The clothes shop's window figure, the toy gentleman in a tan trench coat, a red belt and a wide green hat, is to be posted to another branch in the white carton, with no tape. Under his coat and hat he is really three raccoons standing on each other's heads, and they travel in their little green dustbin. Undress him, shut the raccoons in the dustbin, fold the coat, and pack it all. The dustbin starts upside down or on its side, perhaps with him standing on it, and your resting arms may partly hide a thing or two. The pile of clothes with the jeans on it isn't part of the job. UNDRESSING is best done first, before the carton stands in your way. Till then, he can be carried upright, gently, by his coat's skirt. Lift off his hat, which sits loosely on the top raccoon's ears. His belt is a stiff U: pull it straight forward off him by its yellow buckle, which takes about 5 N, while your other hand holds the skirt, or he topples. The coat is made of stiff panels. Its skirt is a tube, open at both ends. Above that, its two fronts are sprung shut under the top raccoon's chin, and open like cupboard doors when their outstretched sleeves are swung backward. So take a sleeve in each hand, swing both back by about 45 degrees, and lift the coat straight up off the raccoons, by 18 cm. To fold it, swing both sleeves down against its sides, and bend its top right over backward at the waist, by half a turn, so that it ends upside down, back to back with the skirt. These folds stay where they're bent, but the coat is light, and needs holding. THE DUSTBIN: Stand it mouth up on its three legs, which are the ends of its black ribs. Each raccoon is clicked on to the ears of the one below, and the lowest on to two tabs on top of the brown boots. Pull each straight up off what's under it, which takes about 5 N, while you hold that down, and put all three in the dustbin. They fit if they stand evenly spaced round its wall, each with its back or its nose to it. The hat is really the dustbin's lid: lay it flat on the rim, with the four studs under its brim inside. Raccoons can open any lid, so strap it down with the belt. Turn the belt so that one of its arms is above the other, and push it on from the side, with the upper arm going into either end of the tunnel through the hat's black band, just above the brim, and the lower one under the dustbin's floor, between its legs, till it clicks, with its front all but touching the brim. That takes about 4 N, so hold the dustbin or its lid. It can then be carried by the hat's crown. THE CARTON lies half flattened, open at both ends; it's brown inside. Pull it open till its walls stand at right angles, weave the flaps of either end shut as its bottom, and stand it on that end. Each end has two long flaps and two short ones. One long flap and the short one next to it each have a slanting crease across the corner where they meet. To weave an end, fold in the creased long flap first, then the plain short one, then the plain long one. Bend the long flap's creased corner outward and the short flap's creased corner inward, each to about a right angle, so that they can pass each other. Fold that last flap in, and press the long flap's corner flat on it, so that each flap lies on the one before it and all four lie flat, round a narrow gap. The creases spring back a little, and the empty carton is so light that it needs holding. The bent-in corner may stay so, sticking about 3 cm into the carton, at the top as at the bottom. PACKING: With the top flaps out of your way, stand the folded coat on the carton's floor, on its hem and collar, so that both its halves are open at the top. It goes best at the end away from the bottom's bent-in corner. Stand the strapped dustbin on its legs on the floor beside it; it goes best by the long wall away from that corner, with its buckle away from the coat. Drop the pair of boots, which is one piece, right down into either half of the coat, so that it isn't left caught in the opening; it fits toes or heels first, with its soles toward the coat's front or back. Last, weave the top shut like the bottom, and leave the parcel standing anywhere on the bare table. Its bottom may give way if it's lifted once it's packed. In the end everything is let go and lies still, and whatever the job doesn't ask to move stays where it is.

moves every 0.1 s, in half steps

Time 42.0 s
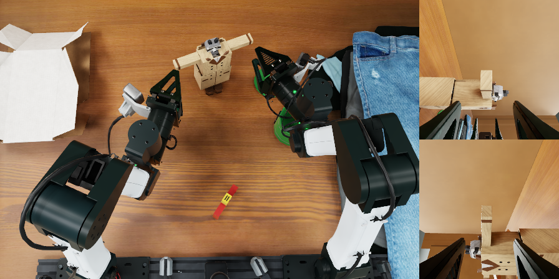C571 R529679364443502582501600499048 L484677349529500596500400500050

R466460544513492503500 L508470556509490495500
R457474552508490501500 L511472563509490495500
R460496549500494500500 L513486557506496498500
R469502547 L515488550
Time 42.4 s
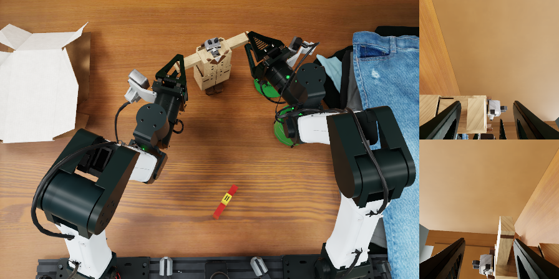C571 R524674372440497580500600503048 L487676358526497597499400497050

R477498538 L514486535504502499500
R483496530 L513484525
R492516512497502500500 L506502508500504500500
R497534500492502499500 L504518492494504502500
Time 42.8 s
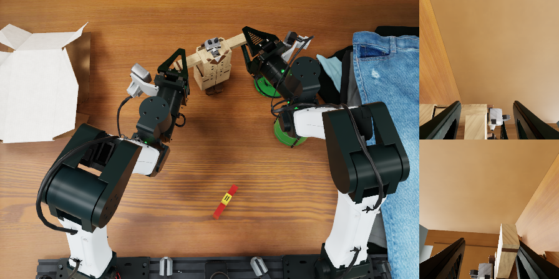C571 R522674375440497580500600504048 L487676361526497597499400498050

R499534498492502499500 L504518492494504502500
R500530500492502499500 L504512492
R500526500493500498500 L505502496
R500524500493500498500 L505502496
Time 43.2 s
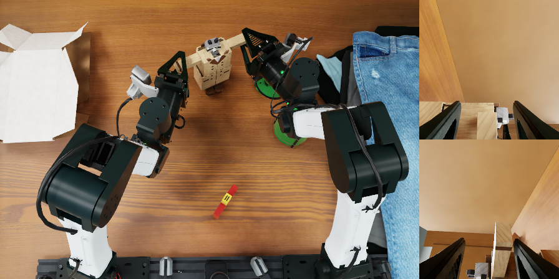C571 R522675374440498580500600502048 L487678361526500597500400500050

R500524500494500499500 L505502496
R500522500 L505502496
R500522500 L505502496
R500522500 L505502496
R500522500 L505500496
R500522500 L503498497
R500518500
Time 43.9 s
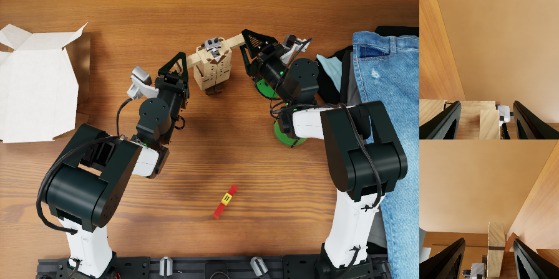C571 R522677374440499580500600501048 L487678360527500596500400500050

R500512500
R499504498
R500502500
R500502500
R500502500499500498495 L502498499502500499495
R500502500499500498495 L502496499502500499495
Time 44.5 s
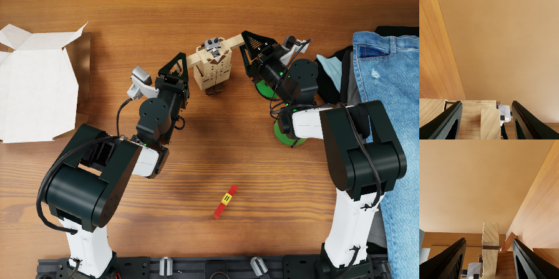C571 R522677374440500580500600500045 L488679360527500596500400500047

R500502500499500498494 L502496499502500499494
R500502500499500498494 L500496500502500499494
R500502500499500498494 L500496500502500499494
R500498500502500499494 L500496500502500499494
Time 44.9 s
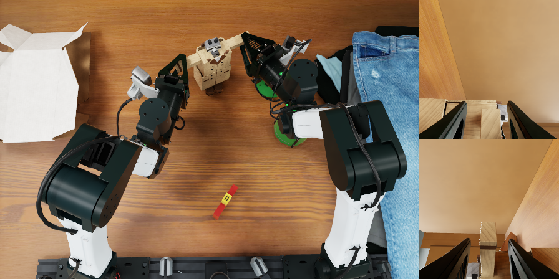C571 R522678374440501580500600499037 L488679360527500596500400500039

R500498500502500499494 L502496499503500500494
R500498500502500499494 L500496500503500500494
R500498500502500499494 L500496500502500499494
R500498500502500499494 L500496500503500500494
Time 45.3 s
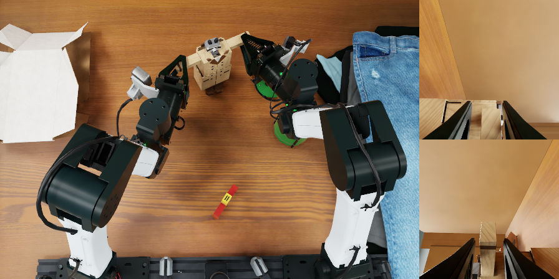C571 R522678374440501580500600499027 L488679360527500596500400500029

R500498500502500499494 L501496502503500500494
R500498500502500499494 L500496500503500500494
R500498500502500499494 L500496500503500500494
R500498500502500499494 L500496500503500500494
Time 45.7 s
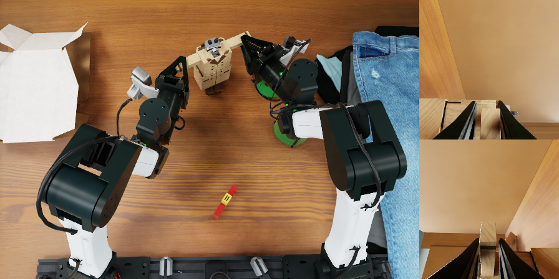C571 R522678374440501580500600499019 L488679360527500596500400500021

R500498500502500499494 L500498500501500502494
R500498500500500500494 L500498500500500500494
R500498500500500500494 L501498502500500500494
R500498500500500500495 L500498500500500500495
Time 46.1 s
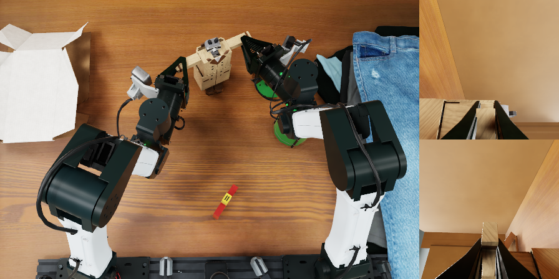C571 R522678374440500580500600500013 L488678360527500596499400500013

R500500500500500500495 L500500500501500502495
R500500500500500500495 L500500500501500502495
R500502500500500500507 L501500502500500503507
R506484510504498502500 L501502502500502503500
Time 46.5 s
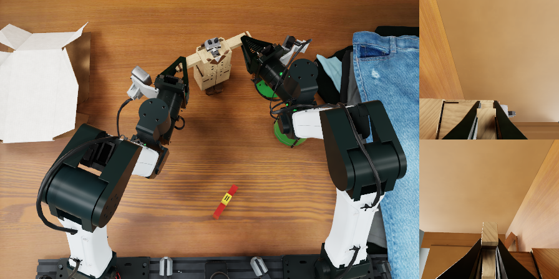C571 R522677374440500580500600500012 L488678360527499596499400499013

R513468518508496501500 L501500502
R511468522508484501500 L502484514506514501500
R508468525510474499500 L502468524510524499500
R508472525510462499500 L500468528510538502500
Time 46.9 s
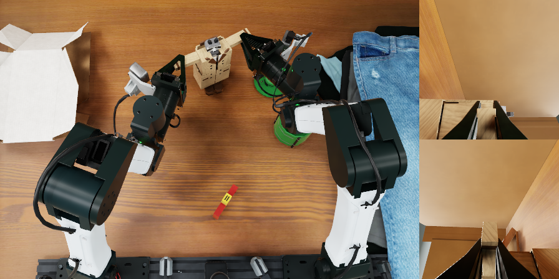C571 R521677376433500574500600501013 L487677362534499594499400499013

R508476525507454499500 L500472528510546502500
R506476523506448498500 L502474524510554502500
R507478520507446496500 L504474523510556502500
R510478518509446498500 L507476520508558504500
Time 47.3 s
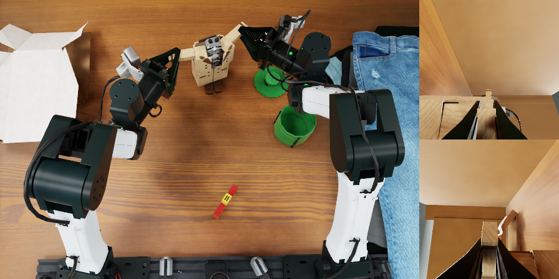C571 R520676380416500555501600501013 L485677366556499583499400500013

R510478515509446498500 L508476516509560505500
R509480511509446498500 L510476515511560504500
R508480509509444498500 L509478514511560504500
R509480505507450496500 L507478512510554502500
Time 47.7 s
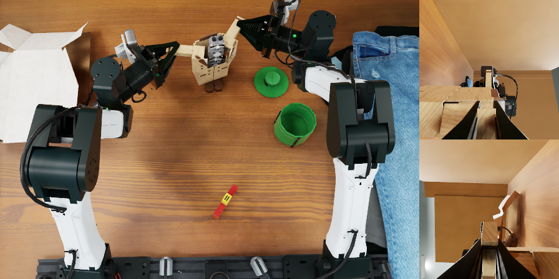C571 R518676383405500531500600501013 L485677369576499564499400499013

R510480502506454498500 L506478508508548504500
R513480497509466498500 L505478503510534502500
R515482496507478499500 L504478502510524502500
R518458493510486499500 L503458500511514501500
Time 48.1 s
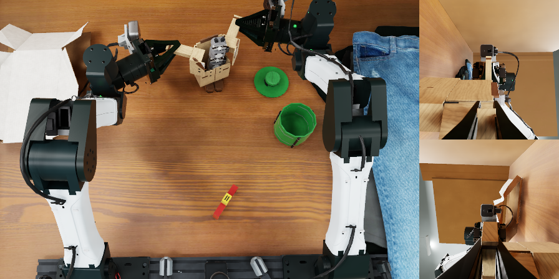C571 R518676383401500516500600501012 L486677369586499550500400499013

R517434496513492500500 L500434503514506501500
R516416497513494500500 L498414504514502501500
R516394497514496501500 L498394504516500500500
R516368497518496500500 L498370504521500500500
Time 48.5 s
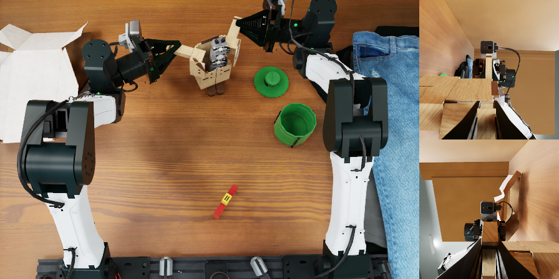C571 R518675382401501514500600497012 L486675368588502548500400504013

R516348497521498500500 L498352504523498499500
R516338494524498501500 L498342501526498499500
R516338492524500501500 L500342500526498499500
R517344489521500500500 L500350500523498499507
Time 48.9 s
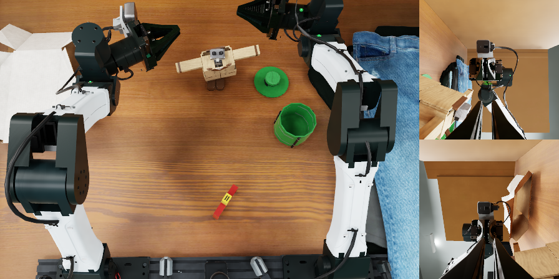C571 R518662383401501514500600499010 L486659368588500548500400500010

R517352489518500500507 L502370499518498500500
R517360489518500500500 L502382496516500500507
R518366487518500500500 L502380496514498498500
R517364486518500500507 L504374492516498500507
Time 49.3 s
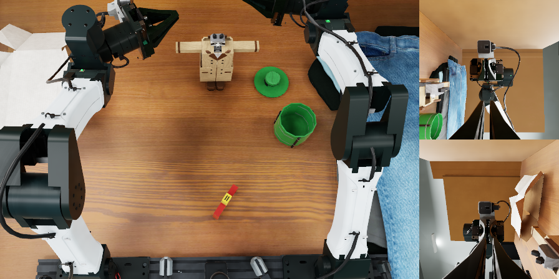C571 R518649383401501514500600499006 L486648368588500548500400500006

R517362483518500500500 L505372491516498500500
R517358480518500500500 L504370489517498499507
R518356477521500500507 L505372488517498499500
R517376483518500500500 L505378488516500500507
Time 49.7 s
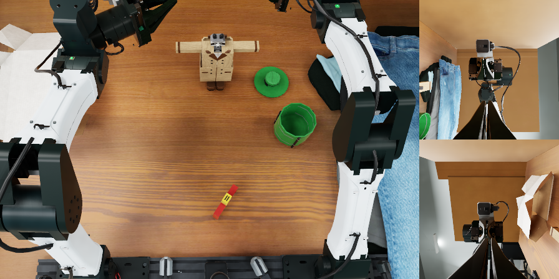C571 R518639383401501514500600499003 L486637368588499548500400499003

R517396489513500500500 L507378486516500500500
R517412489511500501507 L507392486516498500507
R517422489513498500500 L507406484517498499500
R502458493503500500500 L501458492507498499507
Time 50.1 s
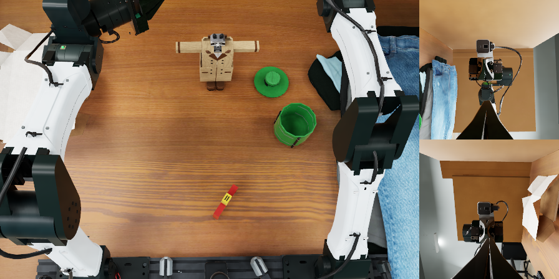C571 R518629382401500514500600500000 L486627368588499548500400498000

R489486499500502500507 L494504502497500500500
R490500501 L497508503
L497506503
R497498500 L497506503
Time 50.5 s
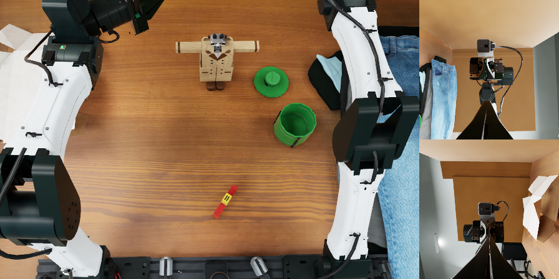C571 R518628382401501514501600500000 L486627368588499548500400498000

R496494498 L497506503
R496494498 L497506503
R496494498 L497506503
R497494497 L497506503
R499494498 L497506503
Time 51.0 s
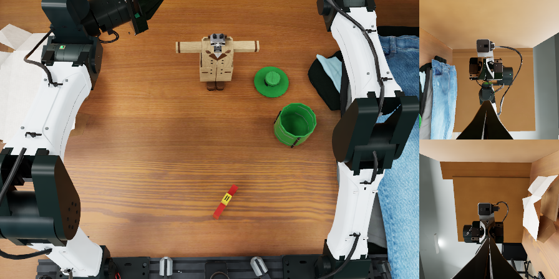C571 R518629383401501514501600499000 L485627368588499548500400498000

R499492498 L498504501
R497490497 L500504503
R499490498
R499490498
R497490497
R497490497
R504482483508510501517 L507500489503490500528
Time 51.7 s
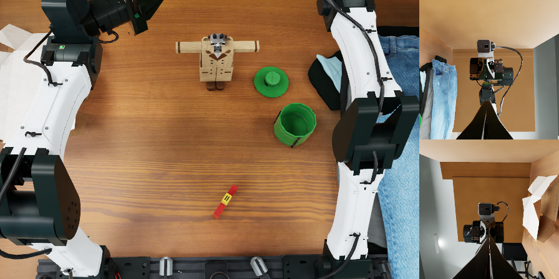C571 R518629383401501515501600499003 L485628368588499548500400500007

R511472470517520502517 L515496477509480498528
R520486449515544503527 L508524462509460495536
R527488433515562503518 L497530450510444494522
R536502428511580504524 L488552448508432494510
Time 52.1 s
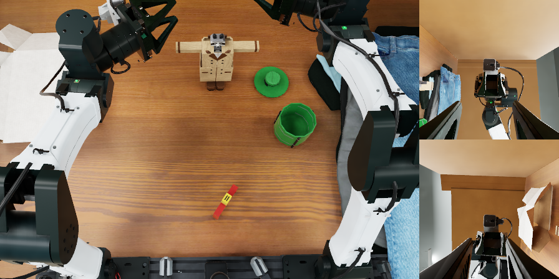C571 R520636373406500534501600502038 L486640361578499563499400500049

R541522437509592505516 L477572457506422492500
R547542447505598506507 L475598479502430496500
R557554455504602507500 L476616496497440497500
R563558466504598507500 L479612515499458498500
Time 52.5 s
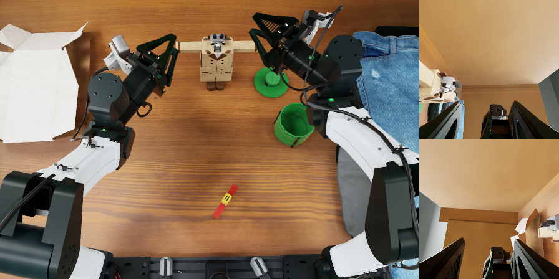C571 R523647359429498571501600504049 L484657356557496582497400497049

R565560472504592507500 L488624520494472499500
R556584495498572504500 L496602517494484499500
R546608511494552502500 L503576510497492500500
R533616524493534501500 L508536504
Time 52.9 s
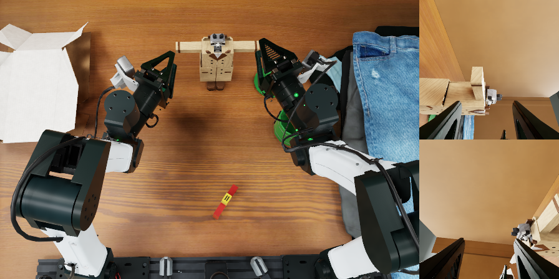C571 R529661357455495589501600506049 L482676359550500587498400501049

R519628523489520499500 L510514499
R510592515494512499500 L502500499504498502500
R505558509497506500500 L497498500505500503500
R501532504497504503500
